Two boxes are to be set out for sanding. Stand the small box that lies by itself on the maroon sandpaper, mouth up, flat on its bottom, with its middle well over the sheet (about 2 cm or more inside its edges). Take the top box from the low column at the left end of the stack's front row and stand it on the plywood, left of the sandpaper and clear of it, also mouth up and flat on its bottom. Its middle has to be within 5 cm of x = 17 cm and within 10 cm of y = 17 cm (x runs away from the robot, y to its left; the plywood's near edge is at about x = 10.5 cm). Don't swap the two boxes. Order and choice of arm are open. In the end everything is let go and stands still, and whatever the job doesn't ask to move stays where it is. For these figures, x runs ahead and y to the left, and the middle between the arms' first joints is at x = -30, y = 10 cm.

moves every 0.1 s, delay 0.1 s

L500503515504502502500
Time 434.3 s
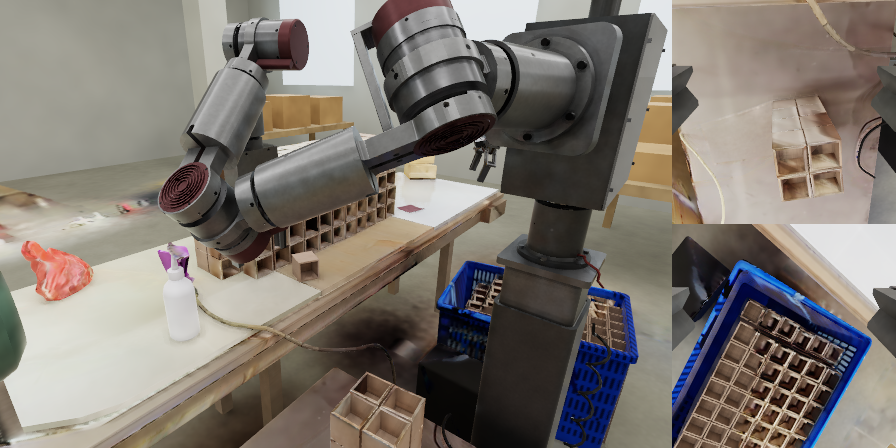C520 R618582582478596518502482598082e676537594 L465579412501600505567496574083e458533364

L500507530507504504500
L501510542510506506500e502502501
L501512550512508508500e503505501
L501513554513508509500
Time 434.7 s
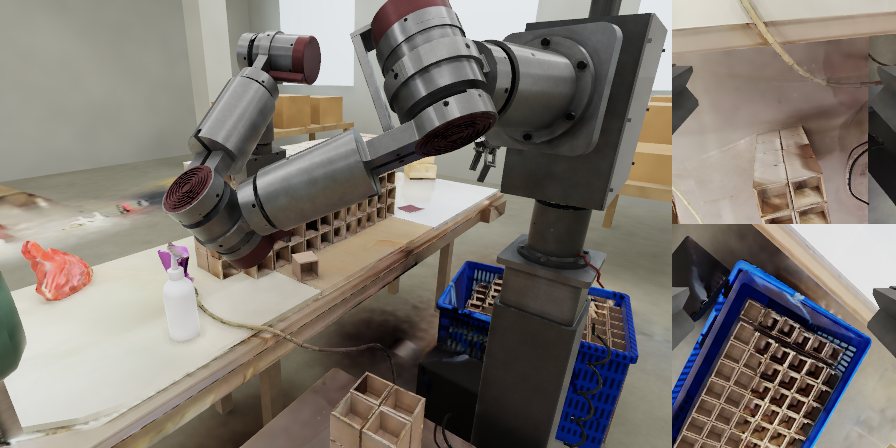C520 R618582582478596518502482598082e676537594 L464581426495598517572492569083e459535365

L501514557514508509500
L508515557514508510500
L511515556513507511500
L518517553513508511500
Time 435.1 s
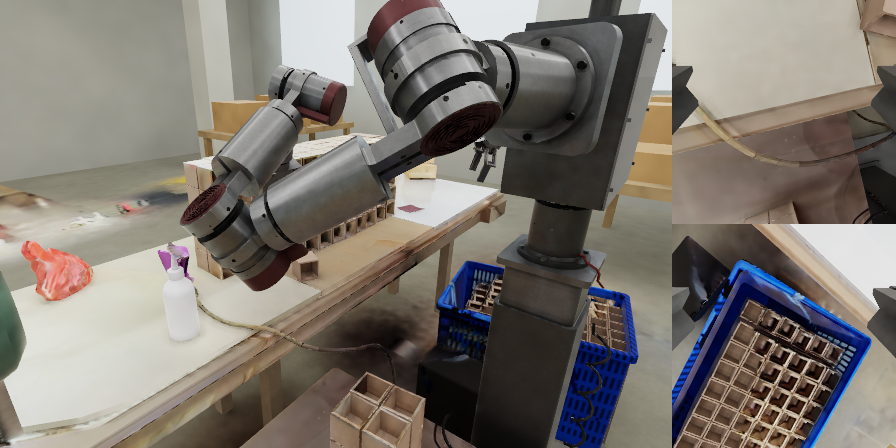C520 R618582582478596518502482598082e676537594 L465586450483591538581491558083e464541367

L525517551513508511500
L529517547512507511500
L531517544511507510500e530530509
L528514537509506509500e528526507
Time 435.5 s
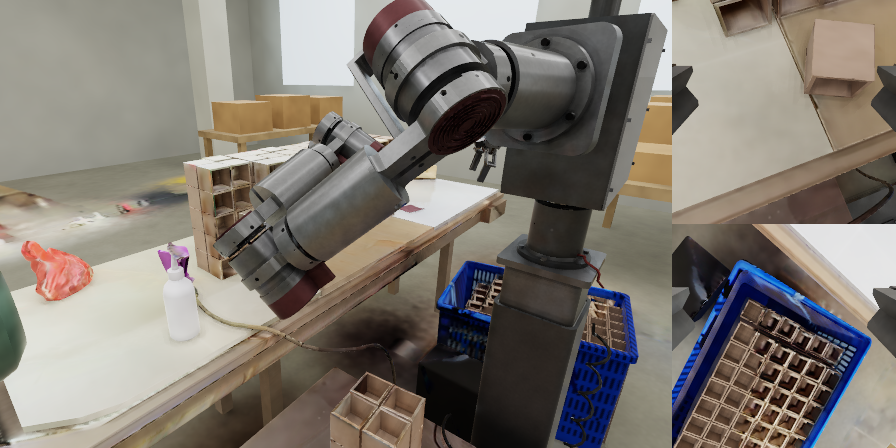C520 R618582582478596518502482598082e676537594 L473593471473578556588496547083e471551370

L525512530508504507500
L514507516504503504500
L506502505
L501499501
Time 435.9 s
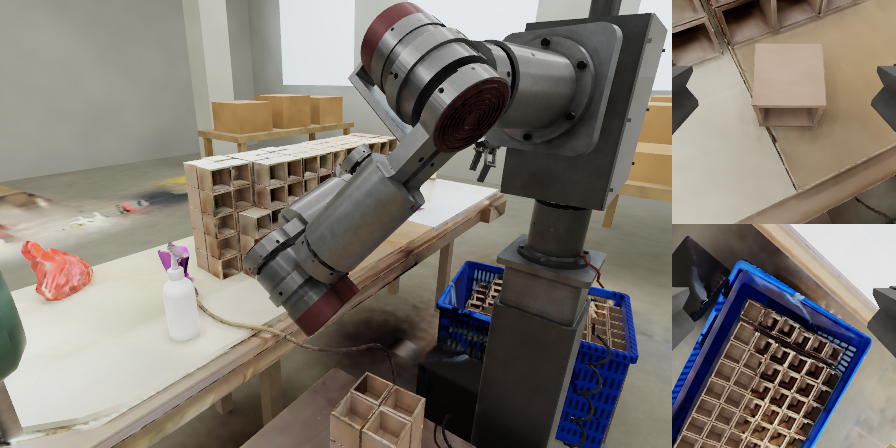C520 R618582582478596518502482598082e676537594 L481597481470571564591500542083e479557372

hold
hold
L501499501
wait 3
L499508505
L497516510
L496524512
L496529513501501499500
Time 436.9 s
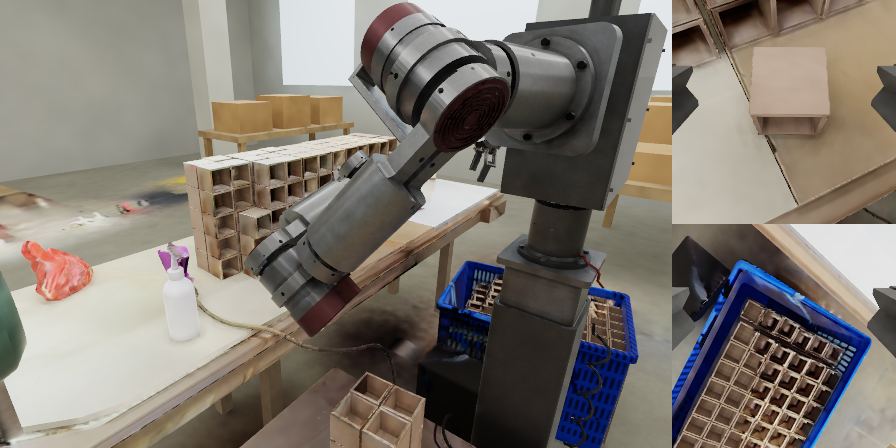C520 R618582582478596518502482598082e676537594 L480601484470571564591501542083e480558372

L496530512
L496529510
L497525508
L498521507
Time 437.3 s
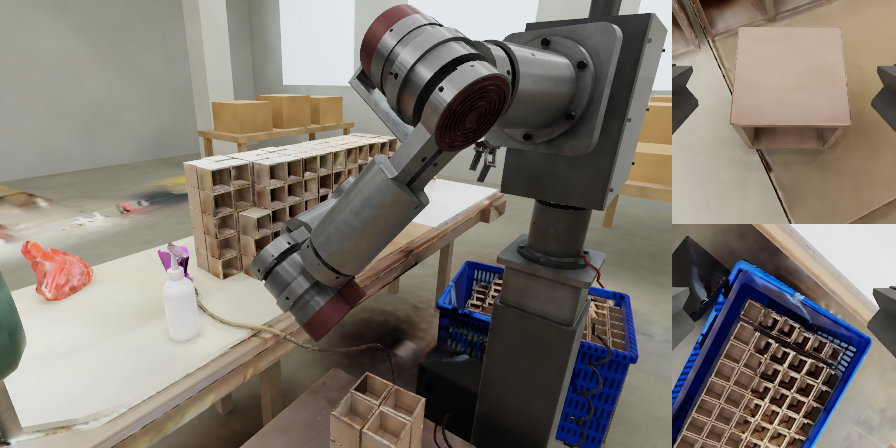C520 R618582582478596518502482598082e676537594 L477613489471570565591499541083e481559372

L499514505500500500460
L500510503500500500460
L500505501500500500460
L500501500500500500460
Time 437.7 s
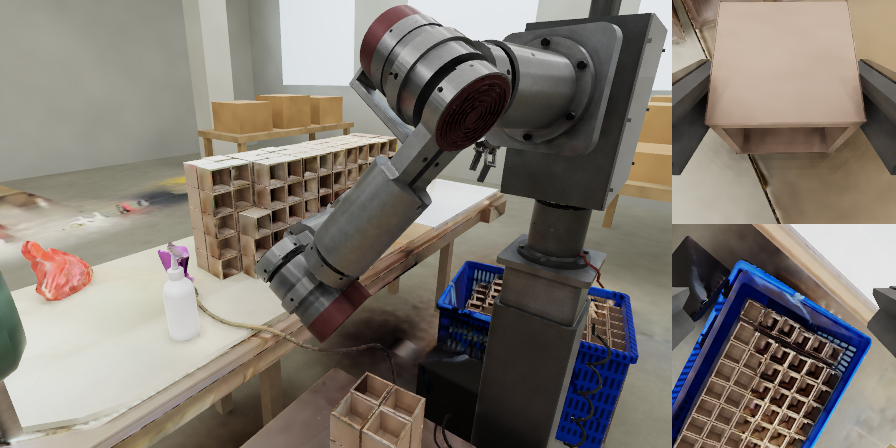C520 R618582582478596518502482598082e676537594 L477619491471570565591500541059e483560372

L500501500499500500460
L501501500499500500460
L501501500
hold
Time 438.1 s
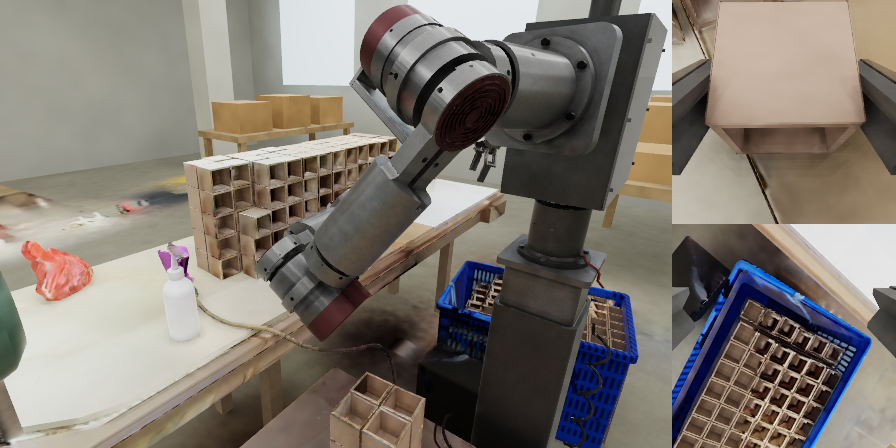C520 R618582582478596518502482598082e676537594 L477619491471570565591500541059e483560373

hold
L503493496
L507484494
L510481496498505504490
Re508487506 L512480499497511508490
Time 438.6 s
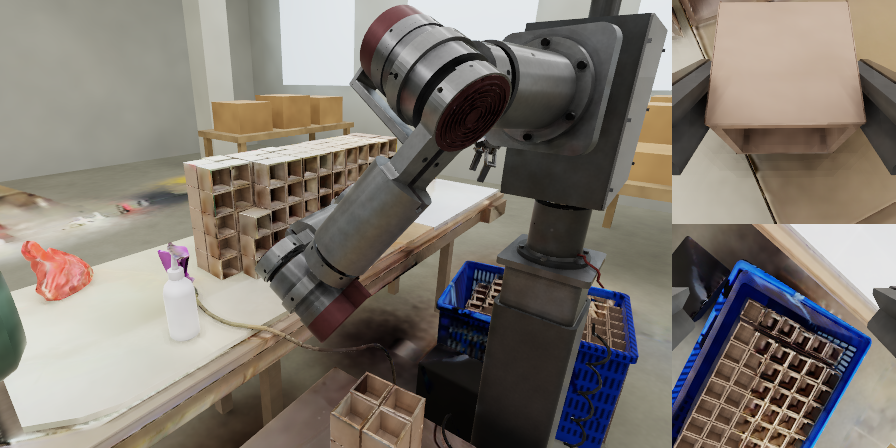C520 R618582582478596518502482598082e676536594 L480616490471571564592501540059e482560373

Re509485507 L513484505495518515490
R501498503 L513489510492524520490
L514493516491530524490
L513495520490534527490
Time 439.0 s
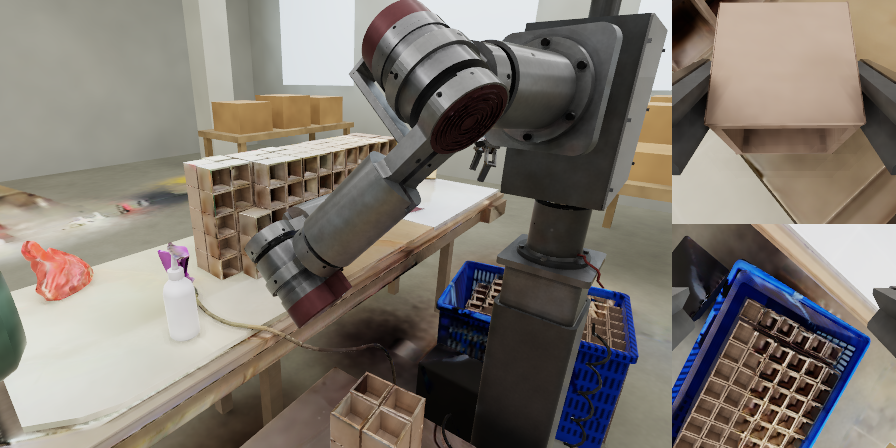C520 R618581583479596519502482598082e678534596 L487611492475571566596527508059e478555379

L512496520491534528490
Re507489505 L513495521492534528490
Re506489505 L513496520492534529490
L513497520492534529490
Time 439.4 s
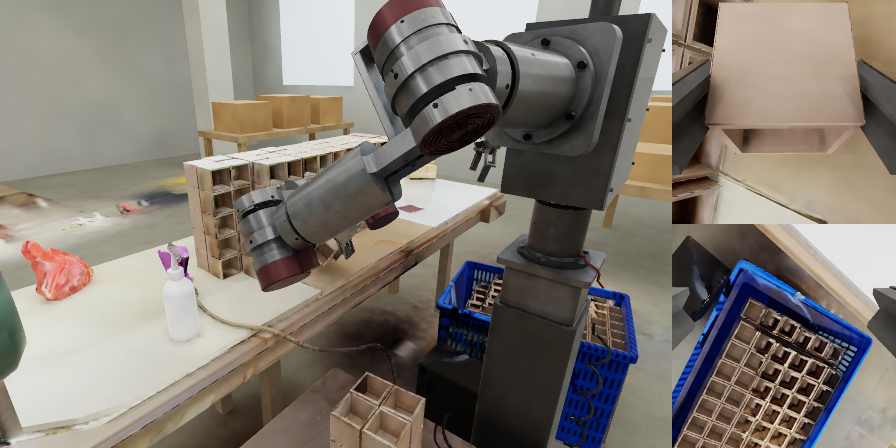C520 R618582583479596518502482598082e679532596 L493610500480571567566560456058e472546389

L513496520493534528490
L513495520493534528490
R488503504499509502500 L512496520494535529490
R475504509499517504500 L513497520495535529490
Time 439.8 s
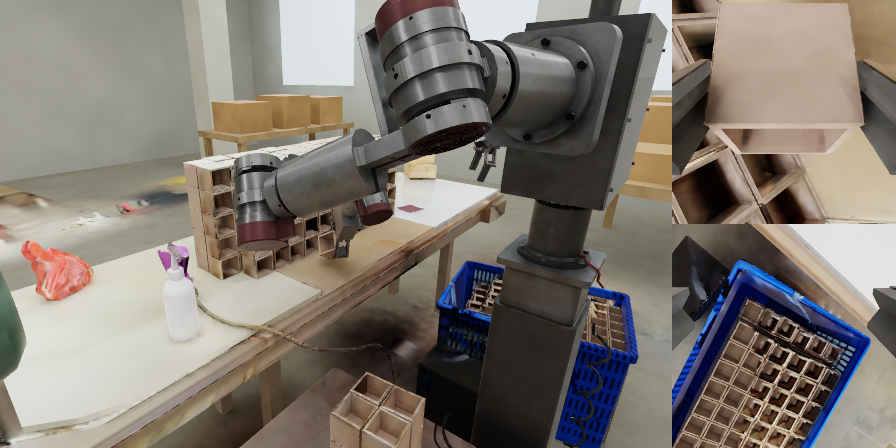C520 R617582583478596519505482598082e678532597 L499610507484572568504569428058e469535401

R464505512501522507500e468510500 L512496520496534529490
R458506514502526510500e464511497 L513495521496534529490
R456506518505529513500 L512496521496534529490
R456507521508531514500 L512495521497535529490
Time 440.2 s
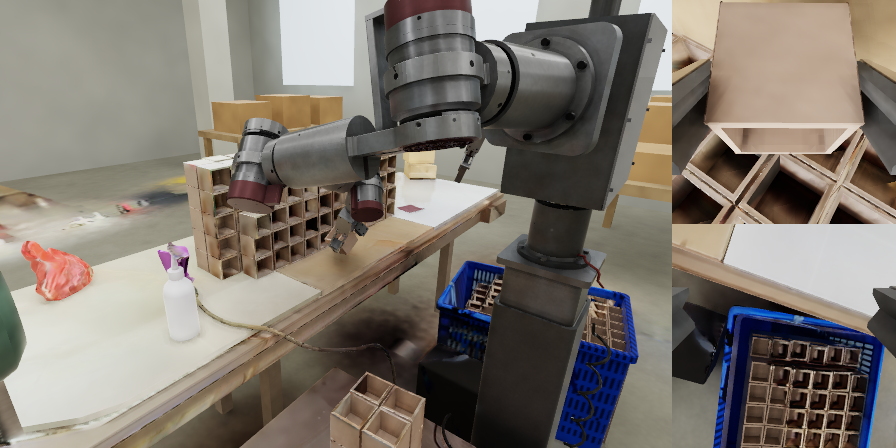C520 R603584590476592529543483589082e666537595 L504611514489572569439550439058e471523411

R462508526512530517500 L512497520498534529490
R468507529515528520500 L512498519498532527490
R479508530515524519500 L511503515498525522490
R487508531516521518500 L507507513500519517490
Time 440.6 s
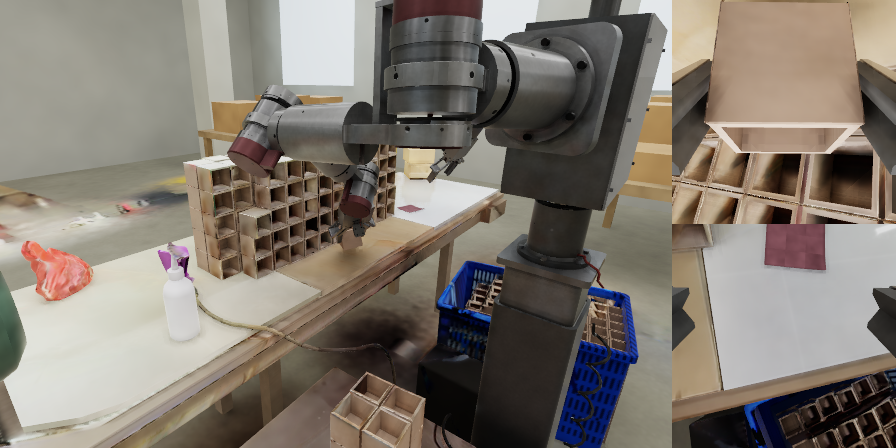C520 R588587602472577557582489556082e655545590 L509611522494571570404514477058e475513421

R492507528515517516500 L505512508500512509490
R494506522513512513500 L503514503500505504490
R497504512507506506500e504512490 L502509500
R499502502e503506495 L502503499
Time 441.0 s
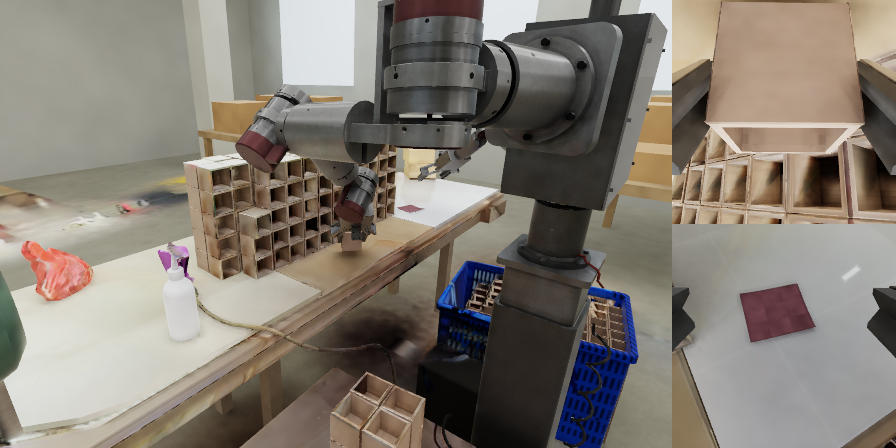C520 R585589612473558577594500534082e656552585 L510615525495571571400501492058e479513424

hold
hold
hold
hold
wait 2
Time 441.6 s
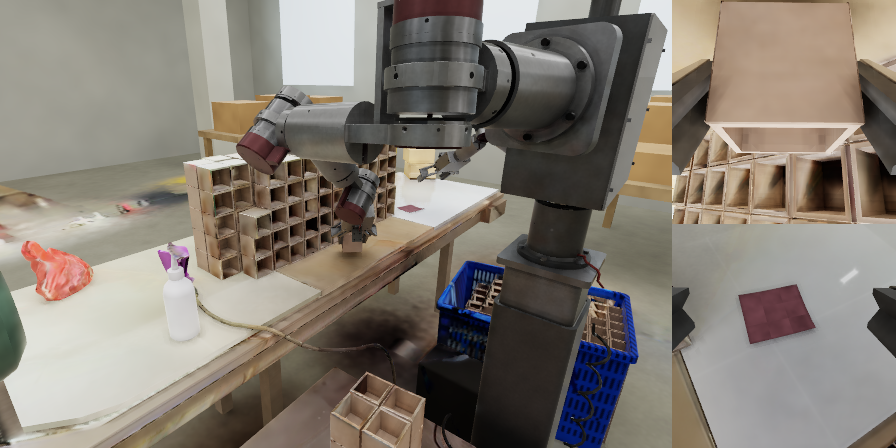C520 R585590612473558577594500533082e656554583 L511616524495571571400501492058e479514424

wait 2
L500505500
L500509500
L501511500
L501511500
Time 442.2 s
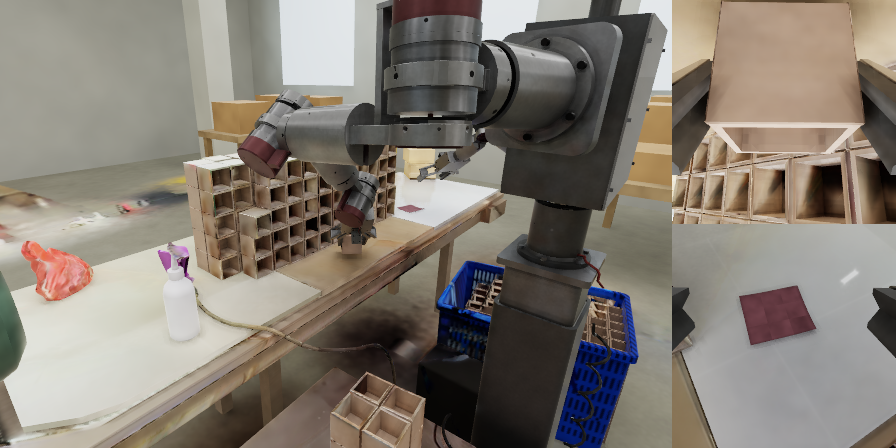C520 R585590612473557577594500533082e656554583 L510618525495570571400500492058e480515424

L501507499
L501503499
hold
hold
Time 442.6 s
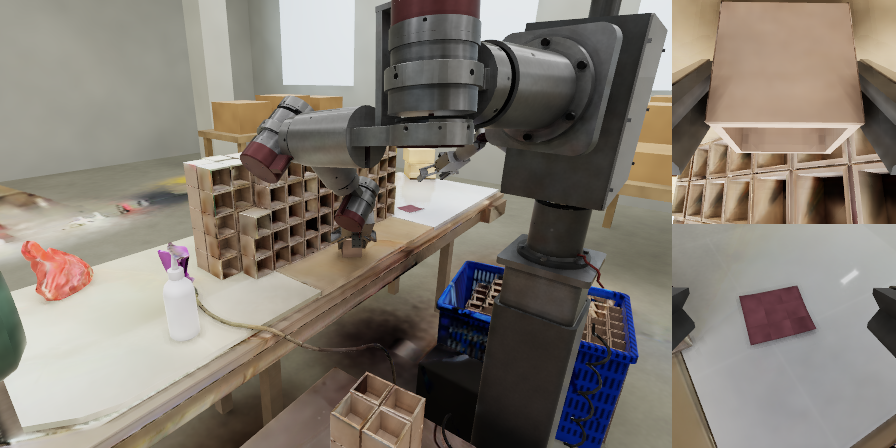C520 R585590612473557577594500533082e656554583 L510620525495571571400500492058e480517424

hold
R489501487498495498500 L500500500500500500525
R479503475497490496500 L500500500500500500525
R469504462495485495500 L500492493499500500521
R463504455494482494500 L501484486500500500505
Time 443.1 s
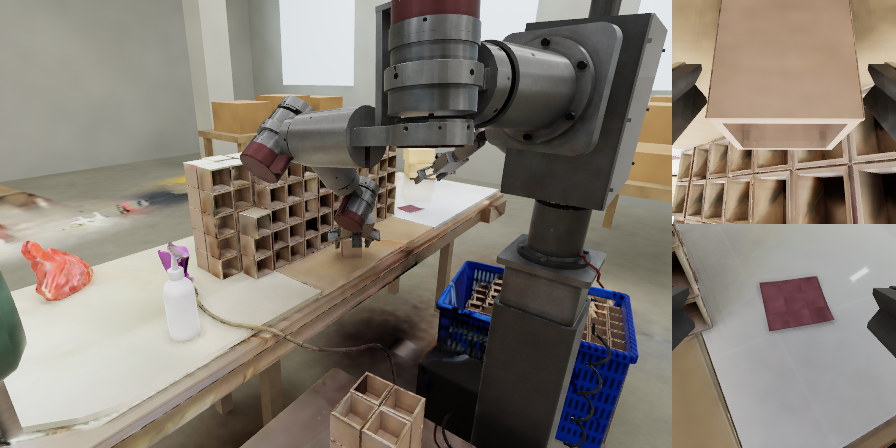C520 R580591606468561573590497542082e653554582 L511620524495571570400501493079e480517424

R459504450494481494500 L496475481501498500500
R458504449494480494500 L492472477501497501500
R458504448494479495500e477504485 L484472473502492502500
R458504448495479496500e479505483 L474473471503487503500
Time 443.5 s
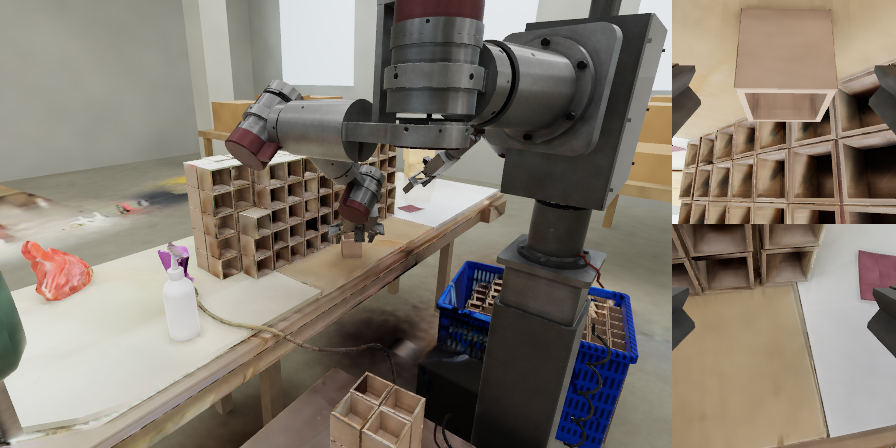C520 R563593585456570556573493567082e642553579 L510611514492571570401500489081e475511421

R459506447495479496500 L465476467504482504500
R459505447495479497500 L457478466506478505500
R459504448496479498500 L452479465507477507500
R459504448497478498500e483504483 L453481463507477507500
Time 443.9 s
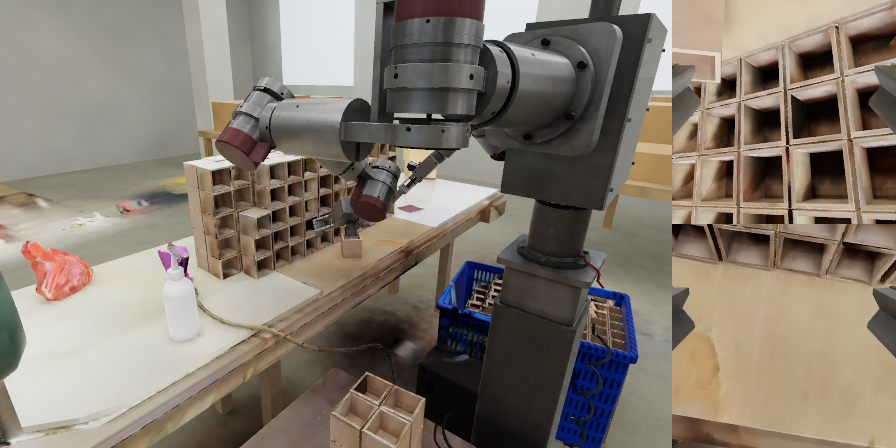C520 R546595563445576535548494587082e634554573 L494600501467563570408495461081e472512418

R459504448497478499500e485506481 L452481464509477507500e500527492
R459506445496479500500 L453482463510477507500e501531489
R461504448497480501500 L455484463510478506500
R463503451497480502500 L458484465510480506500
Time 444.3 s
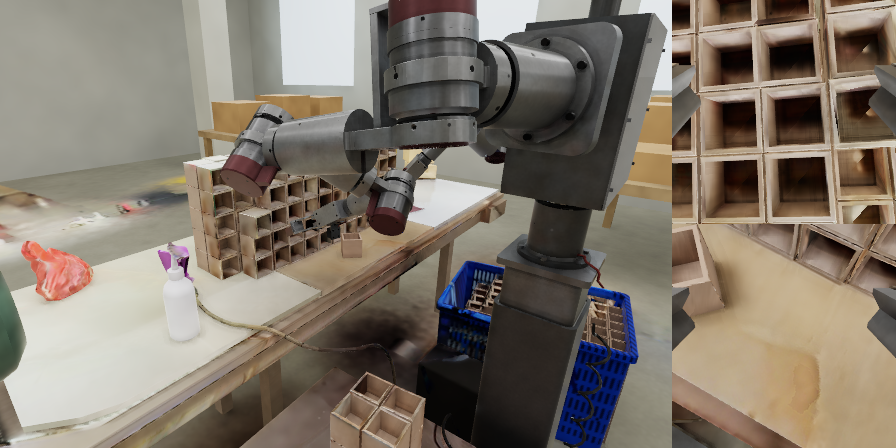C520 R528597542439578513517497599082e628555567 L473591486438549561427495431081e472521415

R469503460497483502500e490504483 L465487471508484506500
R475503468498487502500e491506480 L472489476507487505500
R488502480498494501500 L485494487504493503500
R497500493 L496500496e499506495
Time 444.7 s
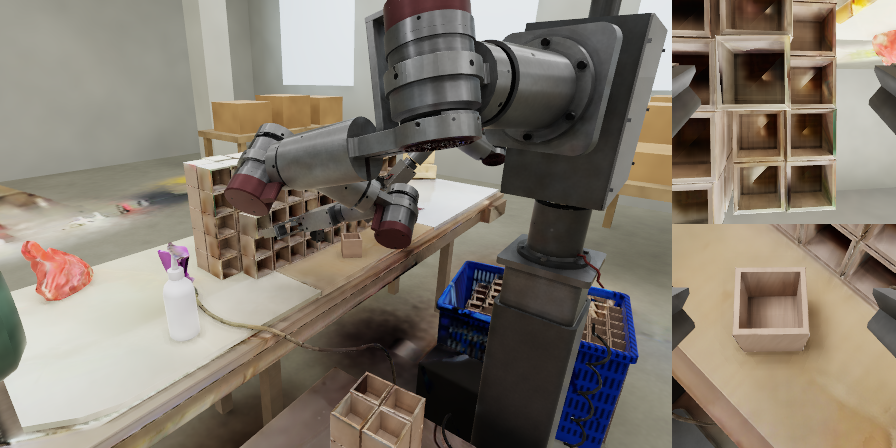C520 R516599526436576497494499600082e624555562 L460586475423537551444500417081e473528413

Le499504496
hold
hold
hold
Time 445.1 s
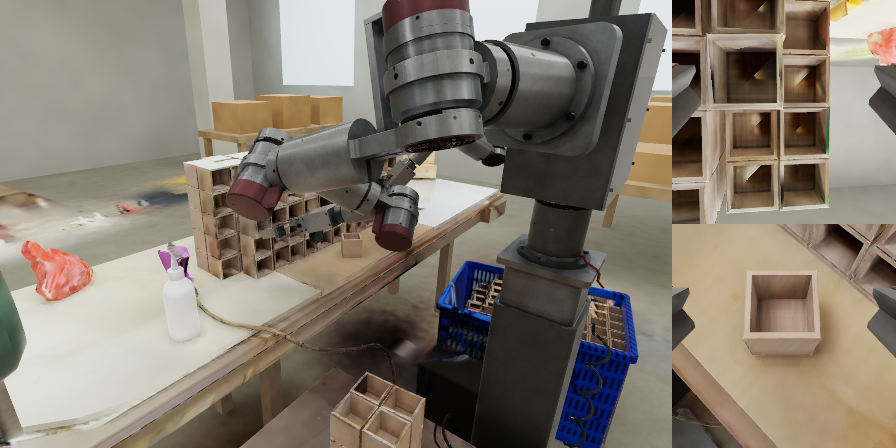C520 R516599525436576496493499600082e623555561 L460586474422537551445500416081e473529412

L496499504500500500487
L492498507500500500487
L487498509500501500471
Re501505491 L485498511501501500479
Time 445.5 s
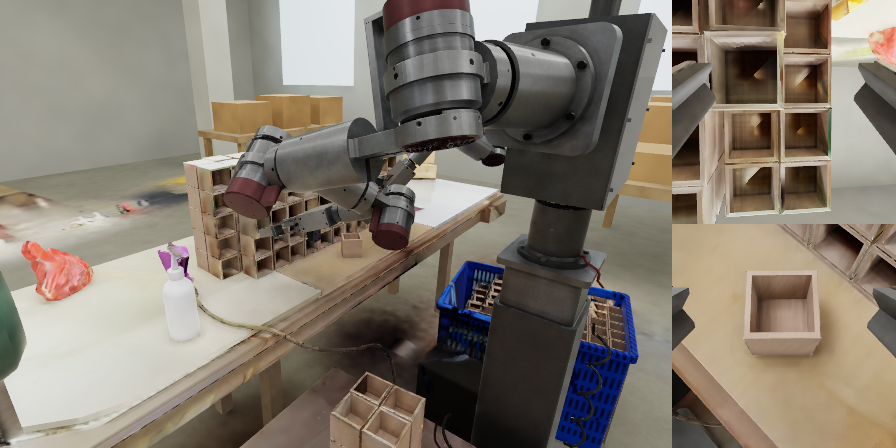C520 R516599525436576496493499600082e623555561 L458586476422537551445500417066e472528411

R497511500e503509487 L482499512501500500477
R495523498 L483501512500500500489
R491531499501499499500 L483504512500500500493
R489535498 L483506511e496499495
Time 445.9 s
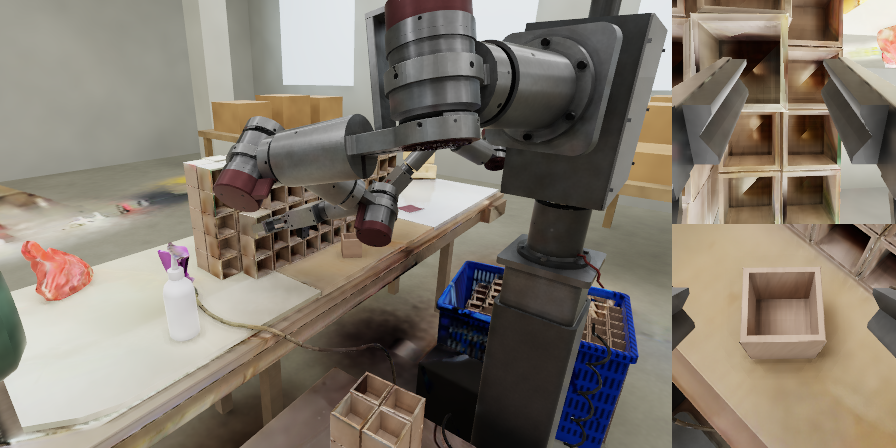C520 R514604525435576496493500600082e624558558 L451586481423537552444501417039e469525410

R490533499 L485506510e497501495
R492530498 L486506508
R495521499500500499460e502507487 L490504506500500500461
R497514499500500499460e502506488 L493503505500500500461
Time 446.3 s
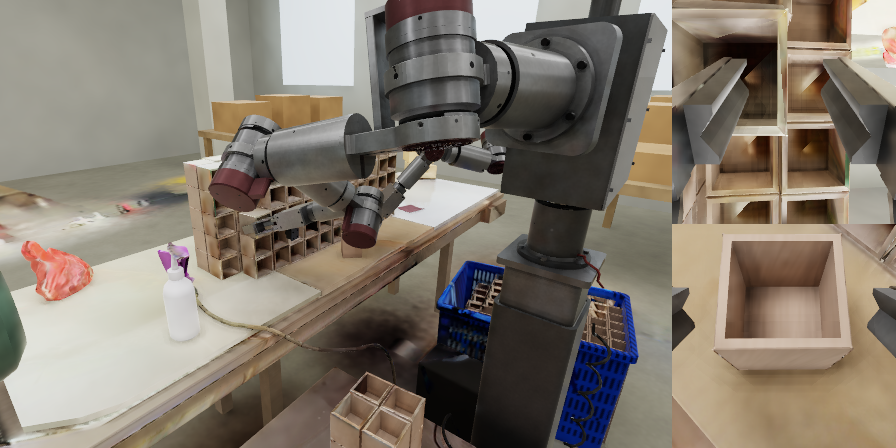C520 R510617525436577496493500600077e625560554 L445589485423537552445501417032e468524408

R499508498500500500460 L496502503500500500474
R500500500500500500460 L500500500500500500494
R500500500500500500460 L500500500
R499501500500500500460
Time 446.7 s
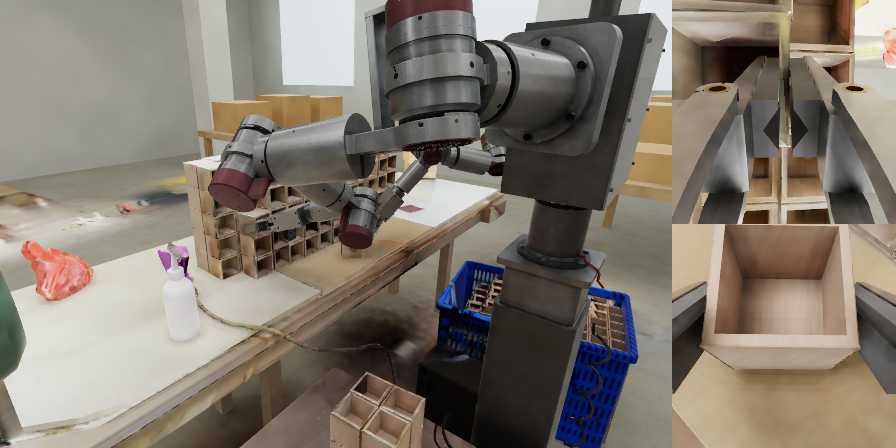C520 R509619524436577495493500600058e625561552 L443590486423537552445501417004e468524408

hold
hold
hold
hold
R504493497 L503498496
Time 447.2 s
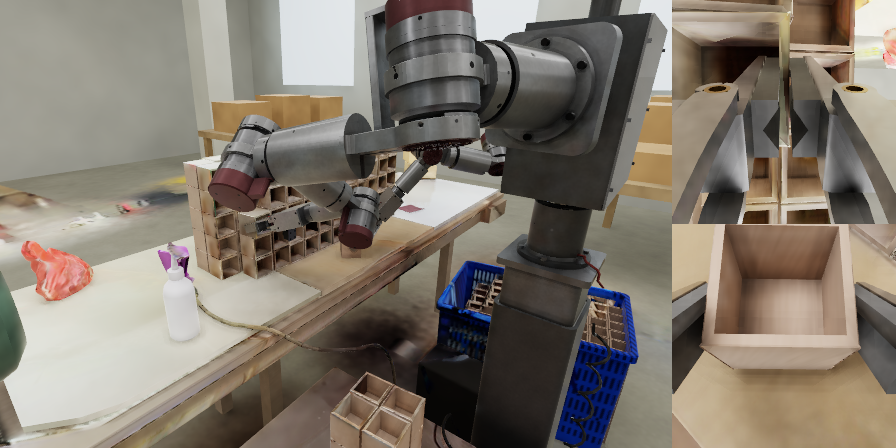C520 R509619524436577496493500600058e625561552 L444590486423537552445501417004e468524408

R508484494 L506496491
R513481500500501500490 L513495484
R518480507500503500490 L519496478
R525485521501506499490 L527501474503498493496
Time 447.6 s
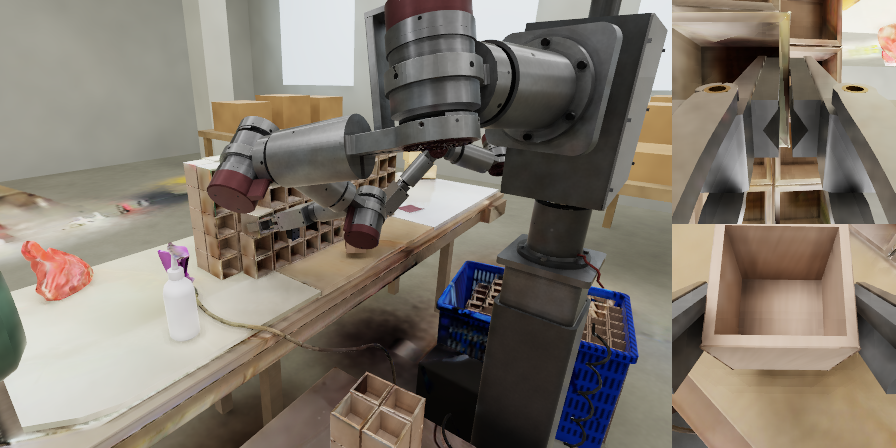C520 R513613523436577496494500600058e626561554 L447587481423536552445500417004e468525407

R530489531501508498490 L533505472506497487496
R535495542500510498490 L534509478511494479496
R538498550500511498490 L535513486514491471496
R539501553500512498490 L534515499515487465496
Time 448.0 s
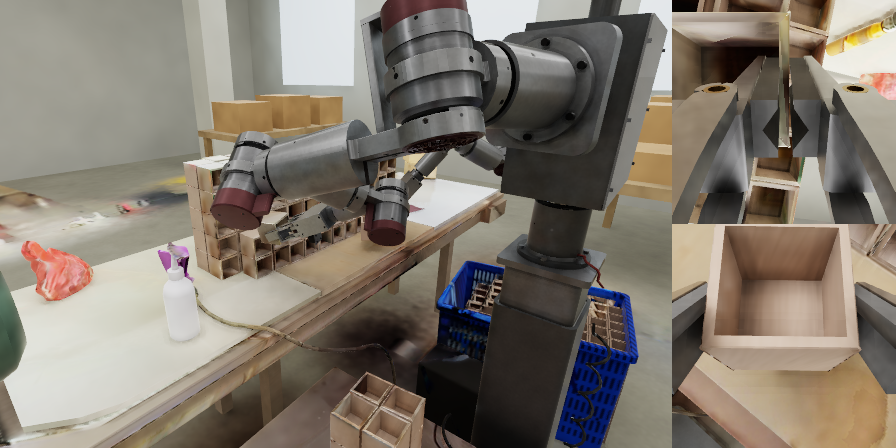C520 R526609536438578504506500600058e634562560 L461590472429548552454525415005e467530402

R539500553500512498490 L534517509516484461496e497515477
R540500551501512498490 L535517518514482460496e502516485
R540500552501512499490 L536518522512480459496
R540500552501512499490 L537517525508477461496
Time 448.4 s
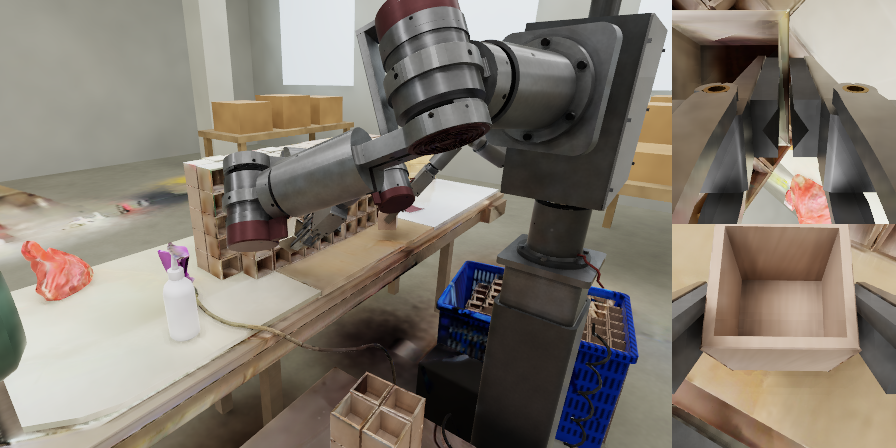C520 R542608558441580514524500597058e648563568 L475597476451571550502558419005e467535396

R541501552501512499490 L537514527506476461496
R540500551501512499490 L538511529504474462496
R540500551501512500490 L536509530501473463496
R540500552501512500490 L534509530498473465496
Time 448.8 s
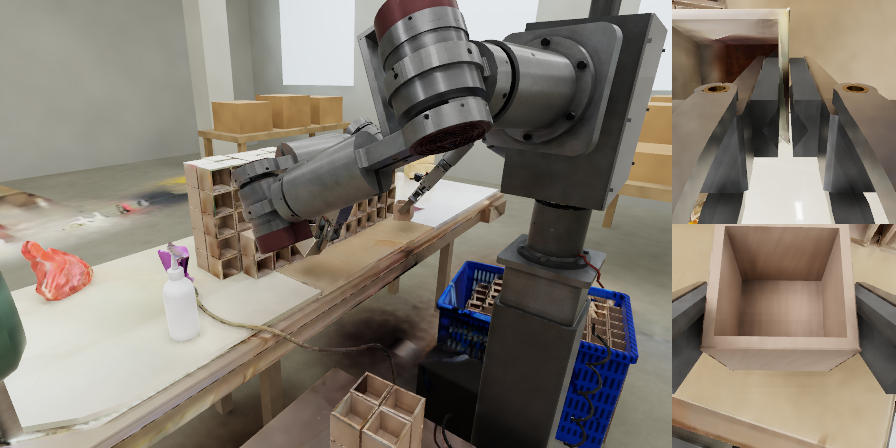C520 R558608579445580525541500591058e663561575 L490603488479588543563546438005e471537400

R542500552501512499490 L533508529496473466496
R536500552501512500490 L527512523495479473496
R531500554501512501490 L521515519496484480496
R520500556502512501490 L513516512497490489496
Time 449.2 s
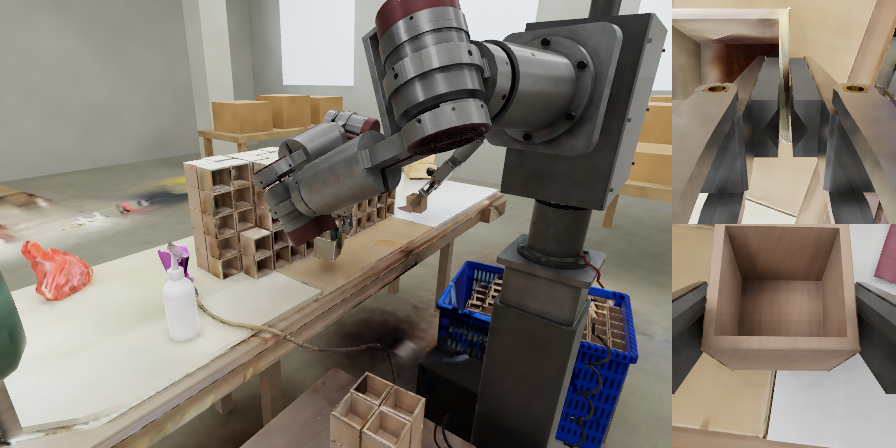C520 R573608600450579535557500582058e677556579 L501608499505593536594508466005e476539408

R511500558502512500490 L506516505498496495496
R500500557501511501490 L504509502
R493500555501510502490 L501503500
R492505544501509502490
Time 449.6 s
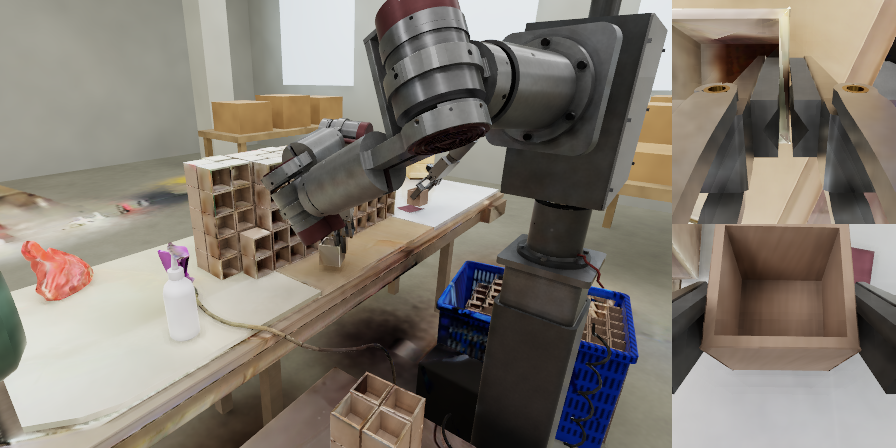C520 R577609624456578544570499571058e678553582 L503612501510593534596500473005e479540410

R492509534501507502490
R495513519501503501490
R497514508
R500509503
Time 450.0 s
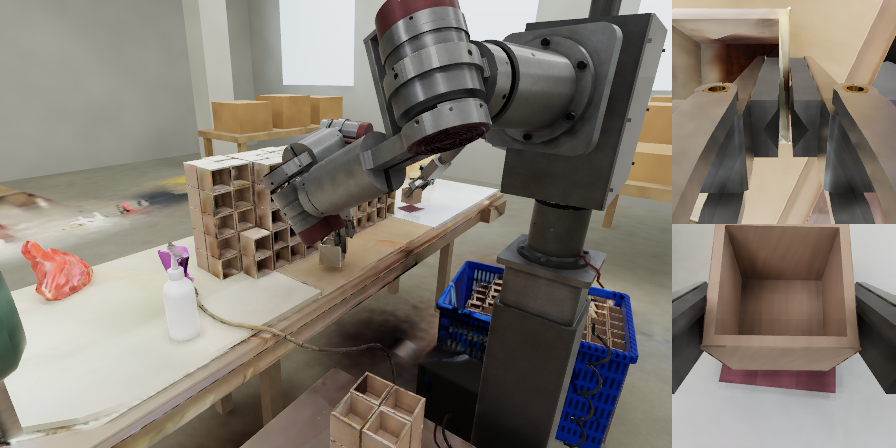C520 R574612636458576549576500565058e674554582 L503612501510593534596500473005e479540410

R501503501
hold
hold
R500504500 L500503500
R500508500 L500507500
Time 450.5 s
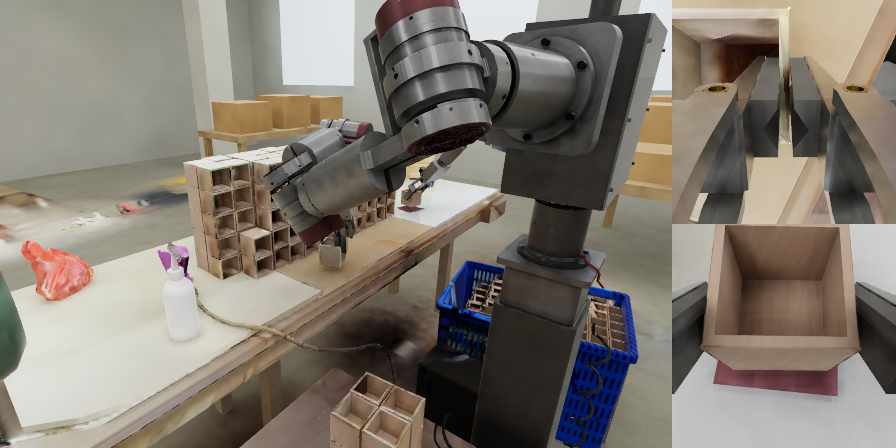C520 R574614637458576549576500565058e674555581 L503612501510593535596500473005e479540410

R500510500 L500509500
R500511500 L501509500
R500506500 L501505500
hold
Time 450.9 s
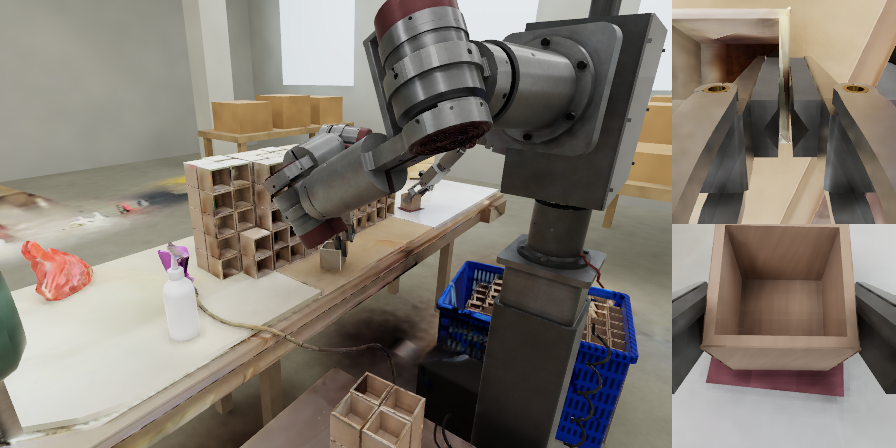C520 R574618637458576549576500566058e674556580 L503615502511593535596499473005e480541409

hold
hold
R500500500500501500522 L500500500500500500530
R500500500500501500522 L500500500500500500530
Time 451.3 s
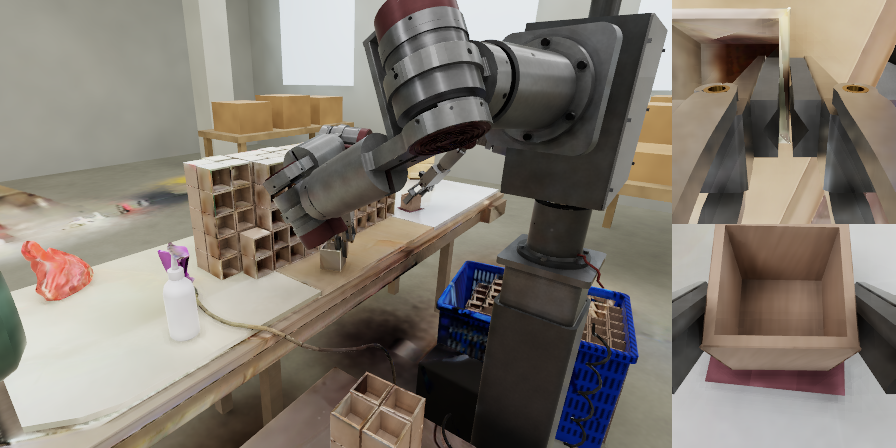C520 R574618637458576549576500565059e674556580 L503615502511593535596499473008e480541409

R499500500500500500519 L500500500500500500522
R500500500500500500505 L499500500500500500505
hold
hold
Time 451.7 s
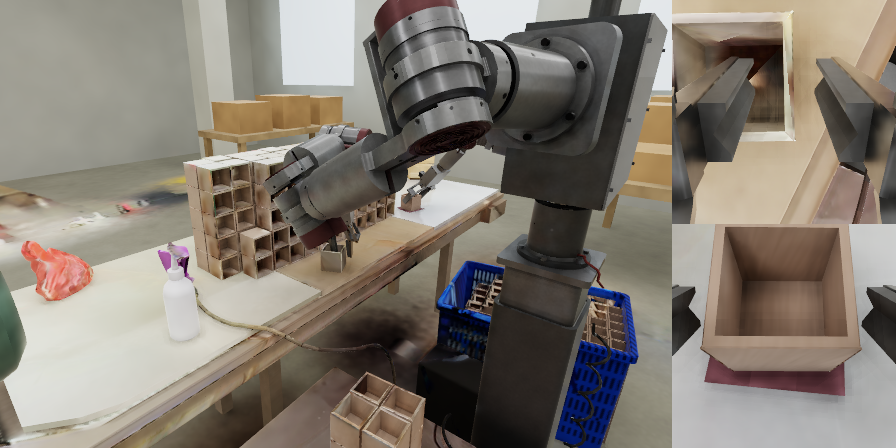C520 R574618637458576549576500565078e674556580 L503615502511593535596499473032e480541409

hold
R502494497 L500494498
R505487494 L499488495
R508480492 L497481493
R510475490 L496477492
R509470491 L495474491
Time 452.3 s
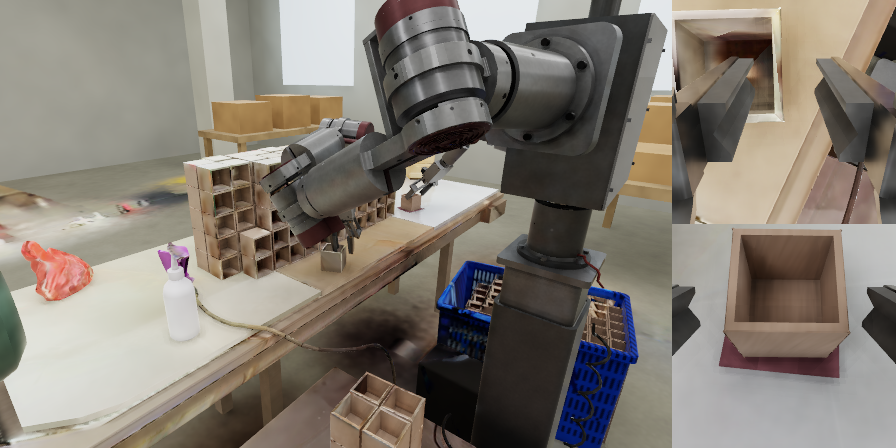C520 R576612633458576549576500565078e676555581 L504610499511593534596499472032e478540408

R508466492 L495472490
R506468495 L496474491
R504472497 L496478493
R502484498 L497487496
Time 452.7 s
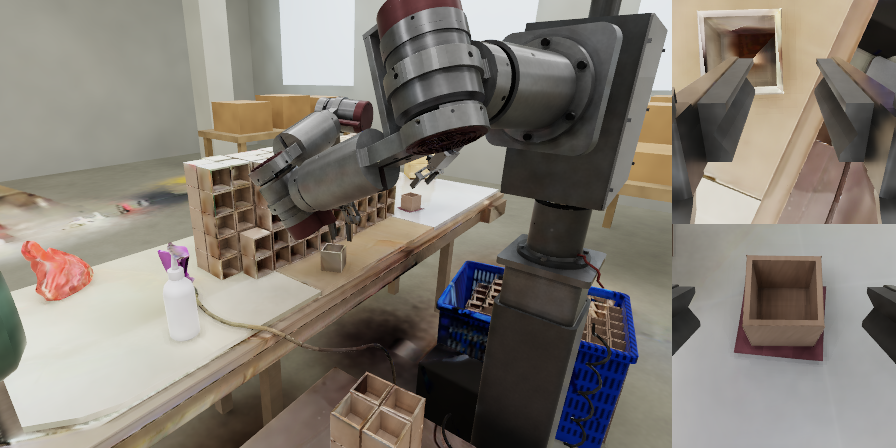C520 R579600630458577549576499565078e677551584 L503600495511593534596499472032e475537407

R501495500 L498496499
L500500500
hold
hold
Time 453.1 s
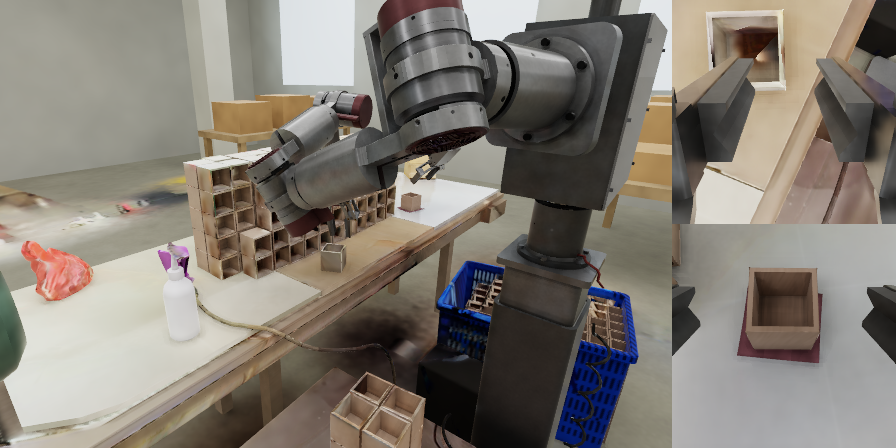C520 R580596630458576549576500565078e677550585 L502597495511593534596499472032e474535407

hold
hold
hold
hold
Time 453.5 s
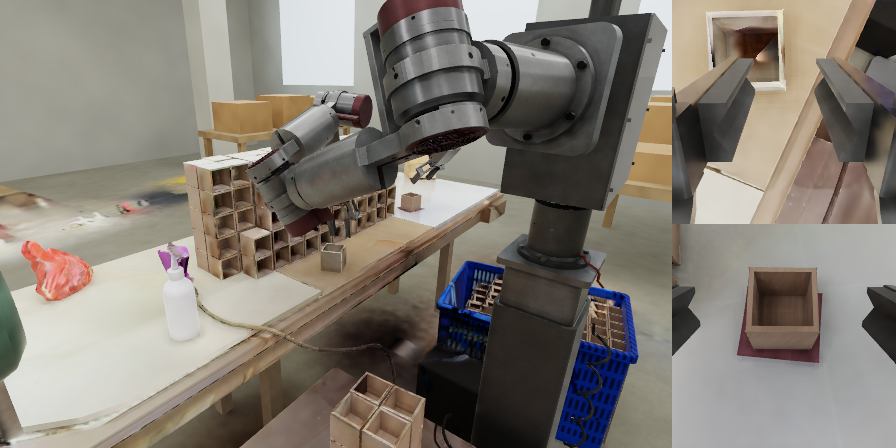C520 R580596630458576549576500565078e677550585 L502597495511593534596499472032e474535407

hold
hold
hold
hold
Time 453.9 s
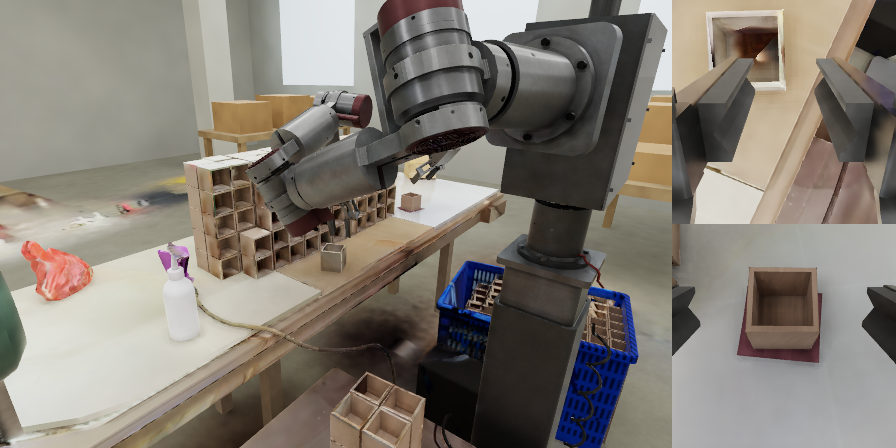C520 R580596630458576549576500565078e677550585 L502597495511593534596499472032e474535407

hold
hold
hold
hold
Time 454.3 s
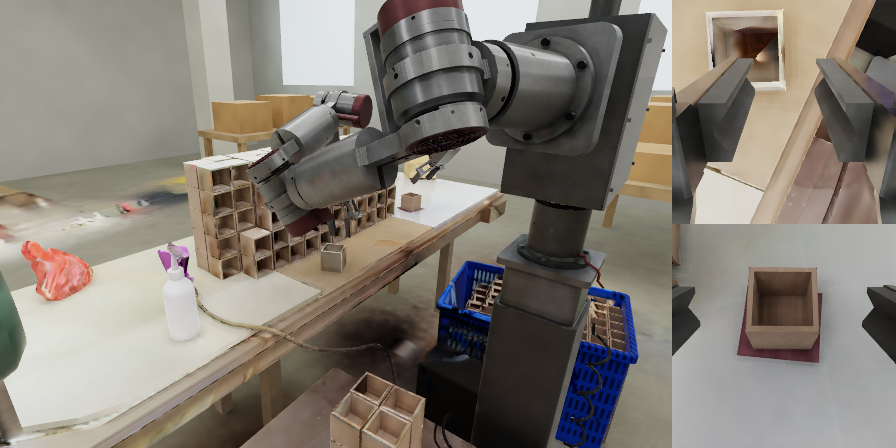C520 R580596630458576549576500565078e677550585 L502597495511593534596499472032e474535407

done
